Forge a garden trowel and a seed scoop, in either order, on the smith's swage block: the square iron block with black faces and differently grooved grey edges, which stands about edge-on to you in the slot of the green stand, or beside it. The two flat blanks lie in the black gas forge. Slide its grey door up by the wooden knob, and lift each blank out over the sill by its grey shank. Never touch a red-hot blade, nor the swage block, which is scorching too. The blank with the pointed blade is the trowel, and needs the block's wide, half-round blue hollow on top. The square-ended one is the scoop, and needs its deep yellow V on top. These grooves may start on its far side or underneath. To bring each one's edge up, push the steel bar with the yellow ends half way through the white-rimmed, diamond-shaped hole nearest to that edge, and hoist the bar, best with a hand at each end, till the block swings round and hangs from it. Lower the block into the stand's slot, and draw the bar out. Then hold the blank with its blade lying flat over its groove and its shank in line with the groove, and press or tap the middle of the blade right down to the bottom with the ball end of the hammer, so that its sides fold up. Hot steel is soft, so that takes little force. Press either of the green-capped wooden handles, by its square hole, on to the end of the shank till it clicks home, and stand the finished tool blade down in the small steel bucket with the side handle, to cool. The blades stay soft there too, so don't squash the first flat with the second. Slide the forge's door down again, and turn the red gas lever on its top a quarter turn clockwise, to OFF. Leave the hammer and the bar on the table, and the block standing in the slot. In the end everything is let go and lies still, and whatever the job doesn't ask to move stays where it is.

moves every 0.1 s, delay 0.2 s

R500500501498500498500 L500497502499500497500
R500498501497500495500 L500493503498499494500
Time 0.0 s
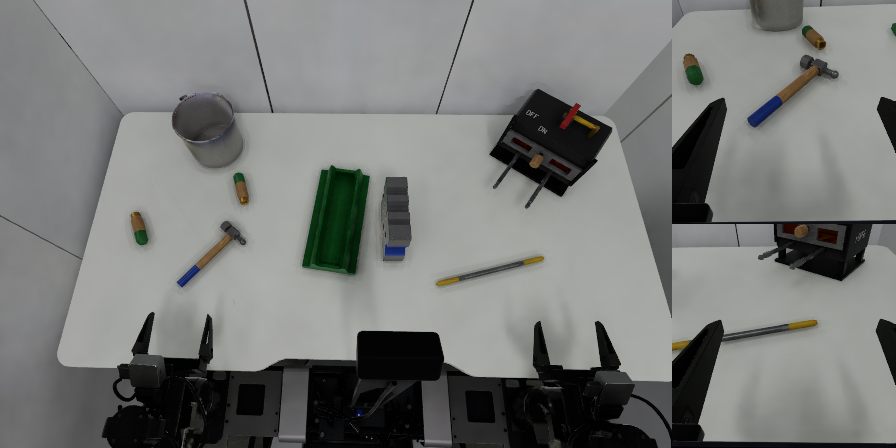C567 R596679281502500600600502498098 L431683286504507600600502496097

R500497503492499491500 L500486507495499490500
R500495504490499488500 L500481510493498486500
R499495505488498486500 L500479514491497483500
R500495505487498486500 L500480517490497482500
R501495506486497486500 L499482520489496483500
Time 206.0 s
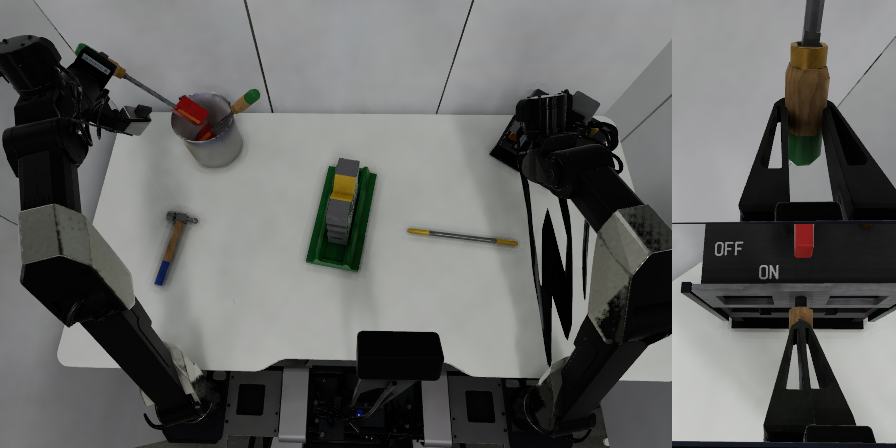C567 R601670362546564561579503438000 L402634383490537592428561468022

R502502500
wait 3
R501503501 L501502498500497499490
R502506502 L501505496500495497490
R503514503 L503513494499494496490
R503519503 L506520493499493495490
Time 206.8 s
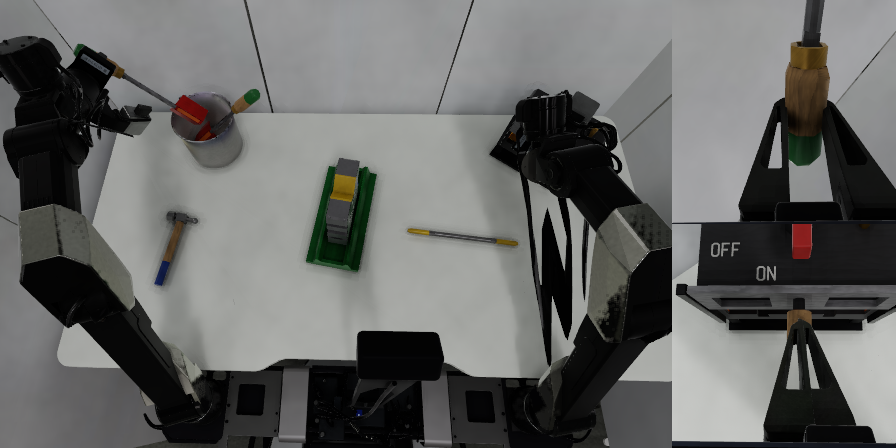C567 R602671362547564561578502438000 L401634382488537592429562466023

R502524501 L508529494499495496490
R501524500 L509535495499497497490
R500525499 L507539497
R500525499 L507539499
R500520499497500500500 L505525499
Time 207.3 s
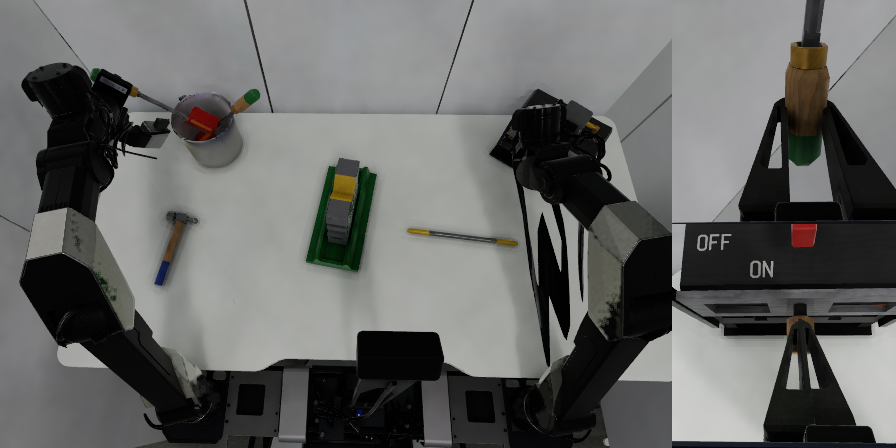C567 R603678364547562562578503437000 L403646380482538591436566460023

R500516498 L505522499
R500513498 L505519500
R500512498 L505520499
R500510498 L504519499
R500508498 L503515500
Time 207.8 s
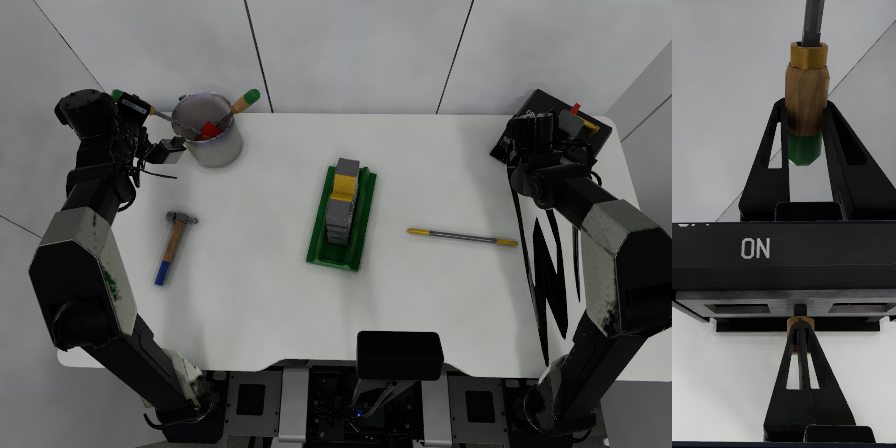C567 R603683364547563562578503437000 L405658380482539591437566460023

R500507498 L503514500
R500507498 L503510501
R500507498 L503510500
R500506499 L503510500
R500505499 L503511500
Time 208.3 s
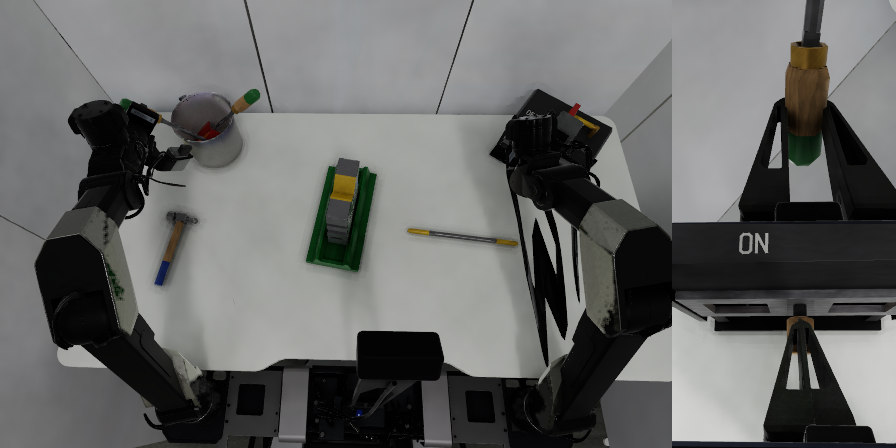C567 R603684364547563562578503437000 L406663380482538591437566460023

R500505499 L503511501
R500505499 L503510501
R500505499 L503510500
R500505499 L503507500
R500505499 L502506500
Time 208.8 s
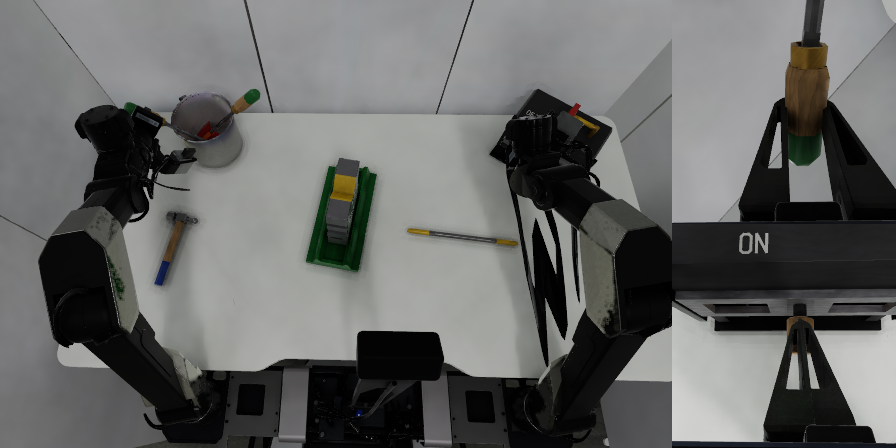C567 R603684364547563562578503437000 L406666380482538591437566460023

R500505499 L502504500
R500505499 L502504500
R500505499 L502504500
R500505499 L502504500
R500505499 L502504500
R500505499 L501503500
R500505499 L501502501
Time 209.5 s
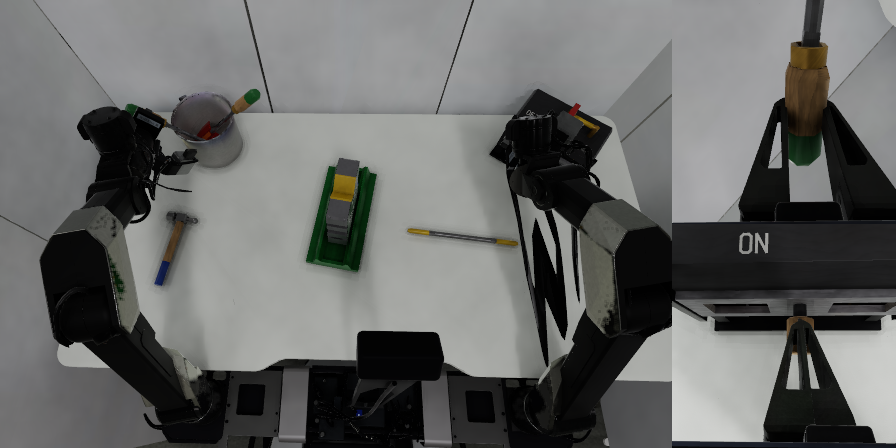C567 R603684364547563562578503437000 L407667380482538591437566459023

R500505499 L500502500
R500505499 L501502500
R500505499
R500498497498499500500 L500501500499501500531
R499490495498498500500 L500501500499500500531
R503476494499495500500 L499500500500500500525
R506462495501492500500 L499500499500500501506
R508461498504494501500
R514457506507494501500 L500497494
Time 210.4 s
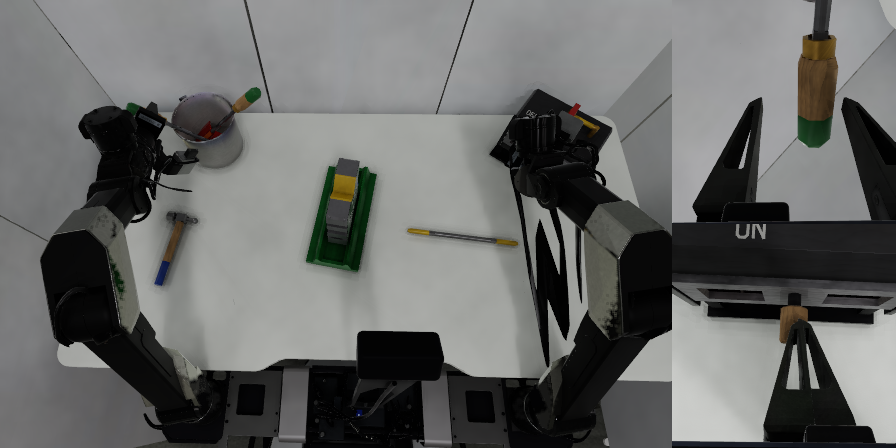C567 R603684361544567559582498442000 L407667380483539591437566460052

R521461511505492500500 L501495490
R518469509505497500500 L501494491
R515477513506500500500 L503489484
R510483520505498500500 L505485476
R506486522504499500500 L505474472
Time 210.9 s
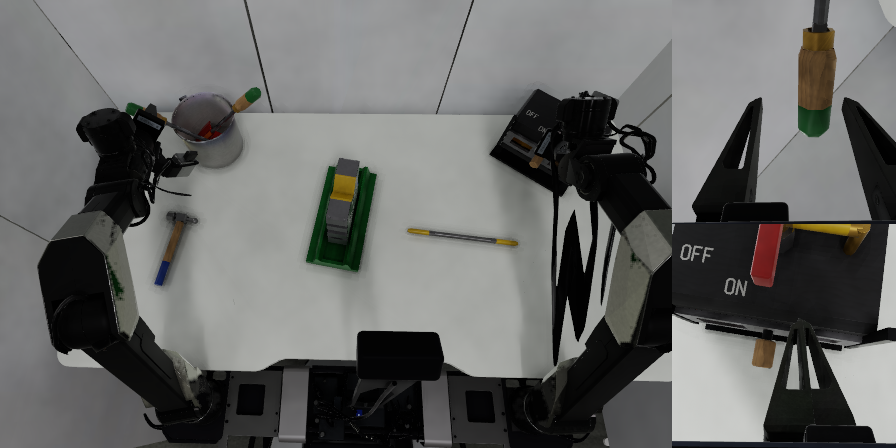C567 R610672363537567565587499451000 L408665378483539591437566460052

R498490520503501500500 L504465474
R493489515504500499500 L503470482
R489488515504499499500 L503467486
R487487515504499500500 L502468488
R486486516505499500500 L501472490
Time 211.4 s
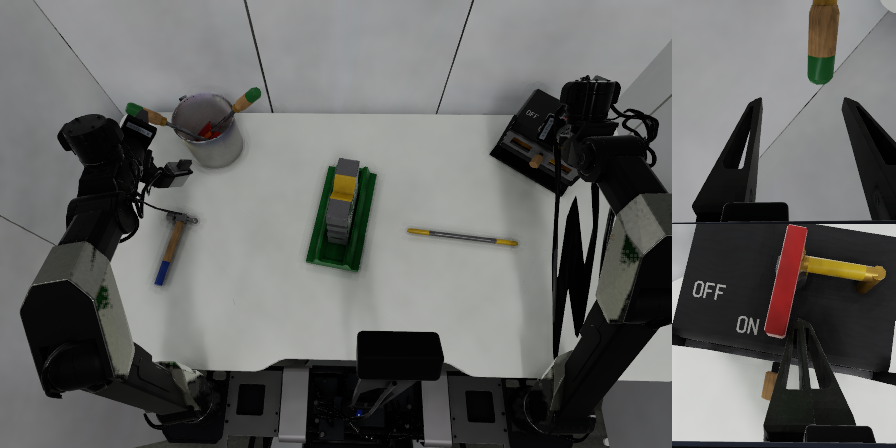C567 R612672371536567565588499452000 L410655367483540590437566459052

R488487518505499500500 L501478493
R490486519504500500500 L501486495
R491486518505500500500 L500491497
R493486516505499500500 L499495498
R495486513505500500500 L499497499
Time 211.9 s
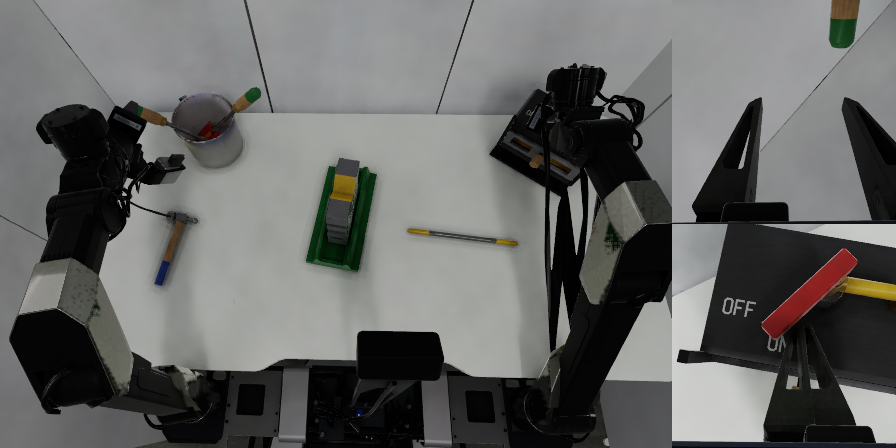C567 R608672377536568564588499452000 L410646364483539590437566459052

R497485513505500500500
R497485512505500500500
R497484510505500500500
R498484510505500500500
R498484510506499500500
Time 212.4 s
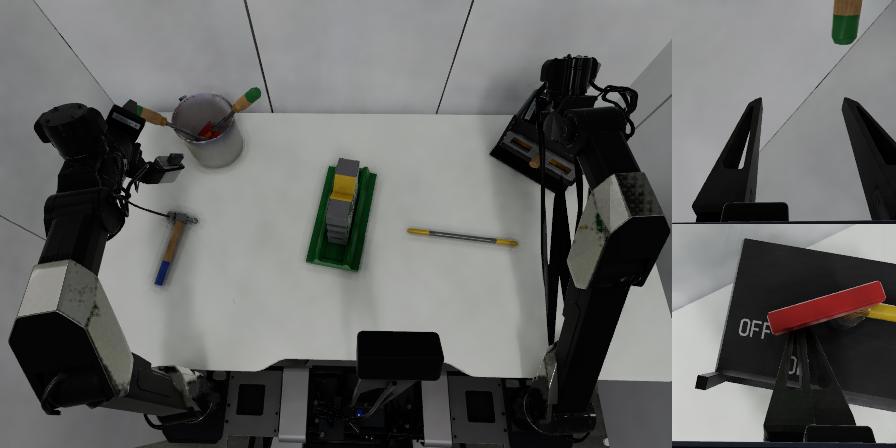C567 R608672382536568564588499452000 L410645364483539590437566459052

R499484508506500500500
R498484505506500500500
R498484504505500499500
R498484503505500499500
R498484503505500500500
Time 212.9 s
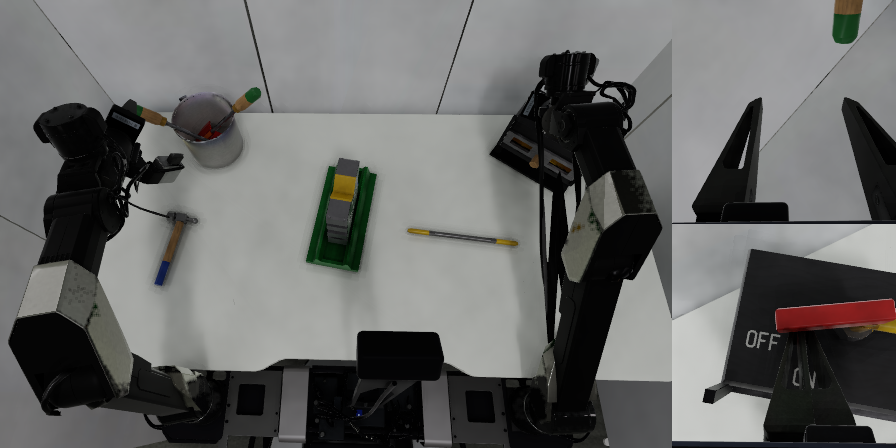C567 R607672384536568564588499452000 L410645364483539591437566460052

R499484503505500500500
R499487502504500500500
R499490501503500500500
R500492501
R500493501
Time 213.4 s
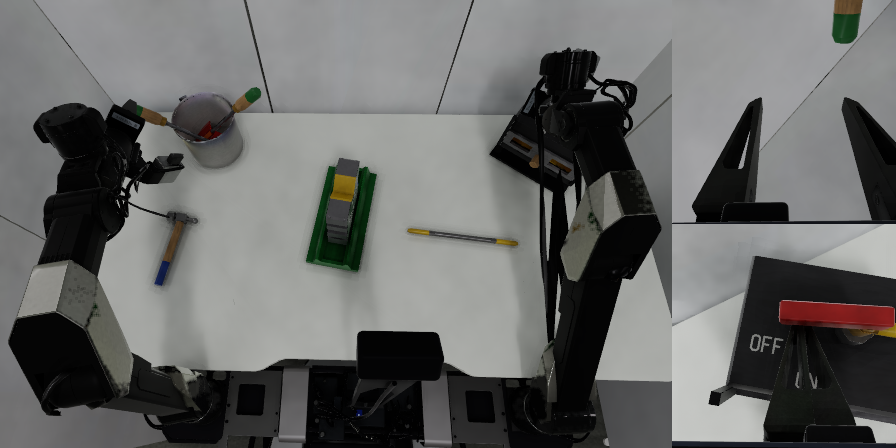C567 R607671385536567566588500452000 L410645364483539590437566459052

R500495500
R501497500
hold
R500506499
R500507499
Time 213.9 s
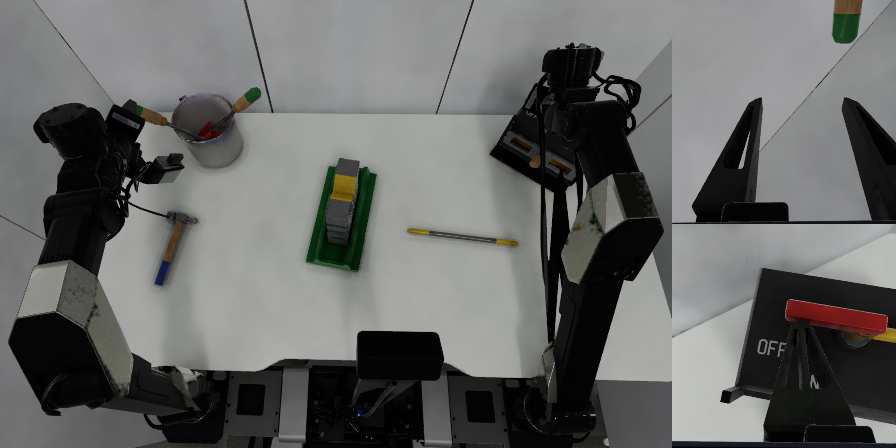C567 R607667385536564568588502452000 L410645364483539590437566459052

R500505499
R500503500
R500504500
R500503500
hold
hold
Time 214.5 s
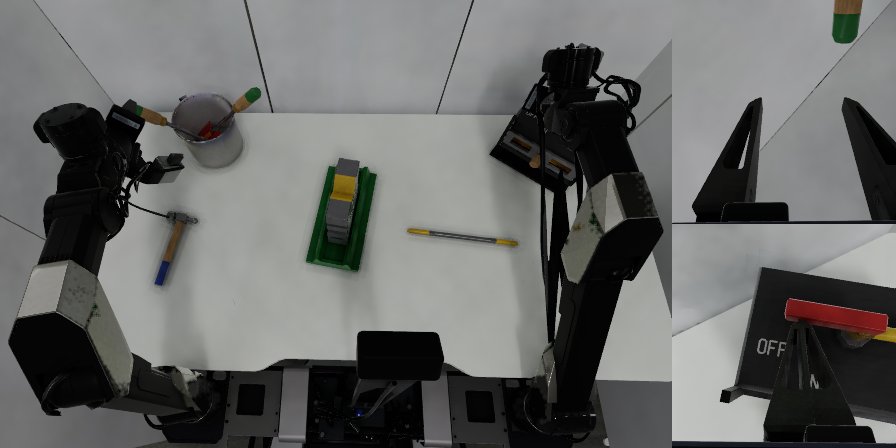C567 R607668385536564568588502452000 L410645364483539590437566459052

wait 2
R497498495
R494496491
R487491481500500500540
R481487476501500500540
R482488480501499500540
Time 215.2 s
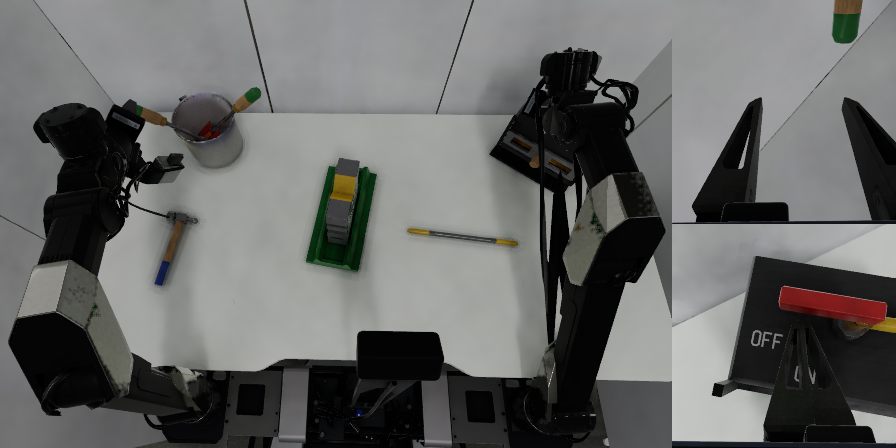C567 R606669383537566566587500451005 L410645364483539590437566459052

R486491484501499500524
R489494486501499500510
R488496486
R490494488
R492494491
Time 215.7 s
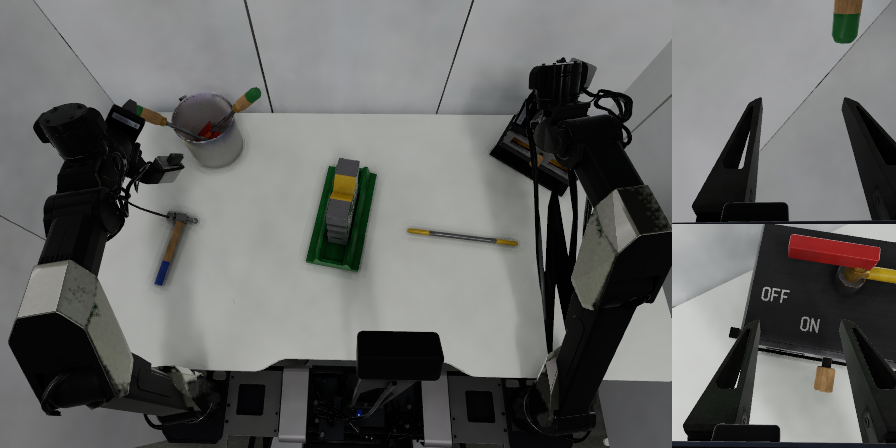C567 R600666374536565567588500452052 L410645364483539590437566459052

R494495494
R494496494
R494496493
R493496493
R493496493
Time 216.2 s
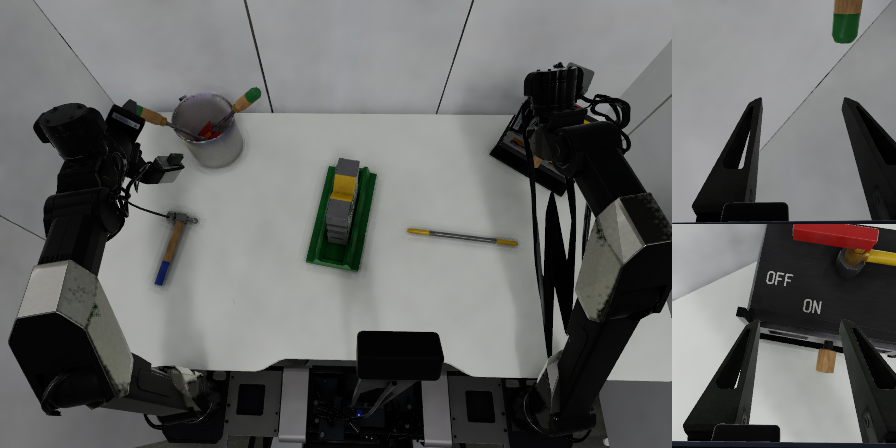C567 R597664371536565567588501452052 L410645364483539590437566459052

R495497495
R497498497
R498498499
R498498499
R498498499
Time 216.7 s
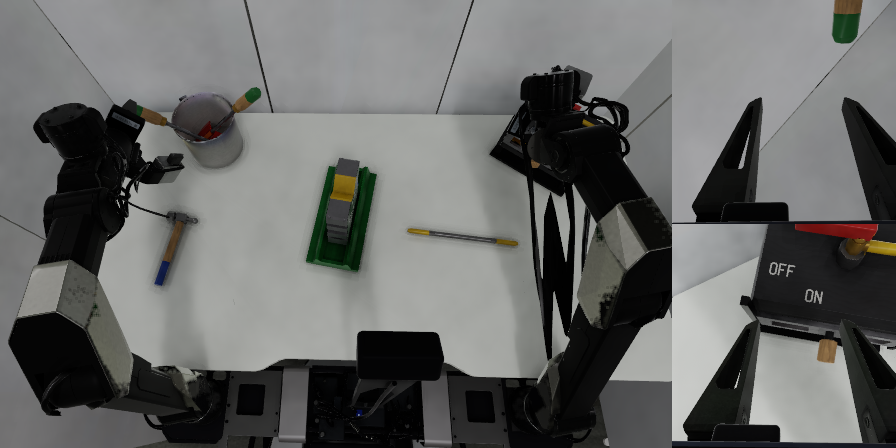C567 R596663369536564567588501452052 L410645364483539590437566459052

R498499499
R499498499
hold
hold
hold
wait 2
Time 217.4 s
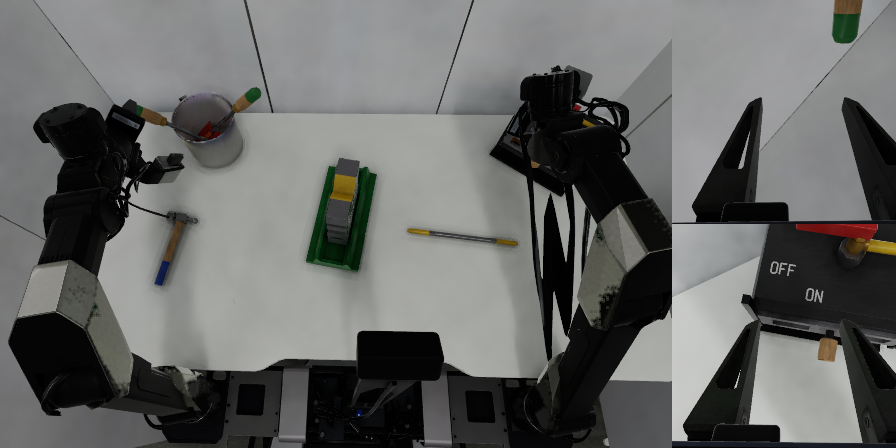C567 R596663369536564568588501452052 L410645364483539590437566459052

hold
hold
hold
hold
hold
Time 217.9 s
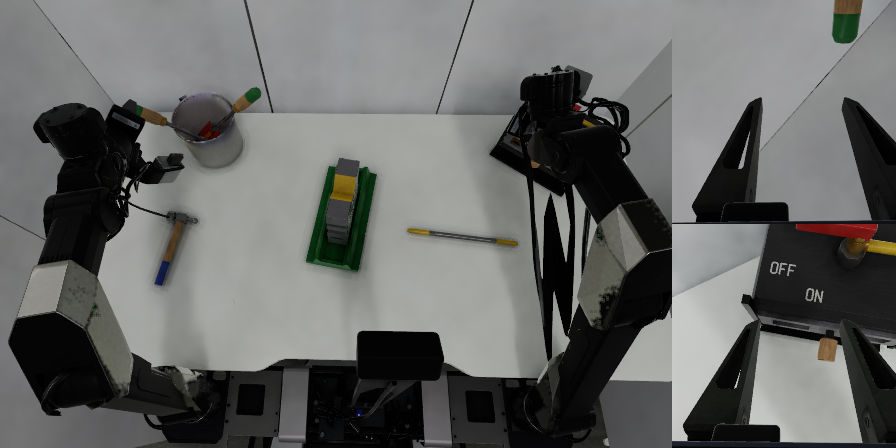C567 R596663369536564568588501452052 L410645364483539590437566459052

hold
hold
hold
hold
hold
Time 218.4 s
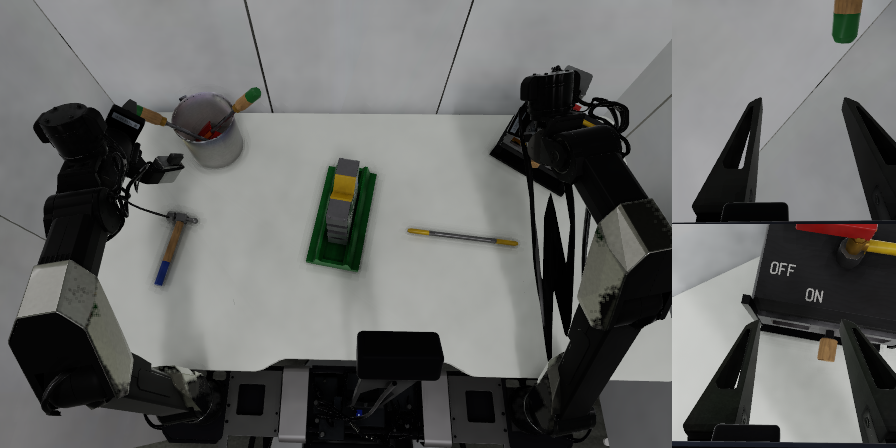C567 R596663369536564568588501452052 L410645364483539590437566459052

done
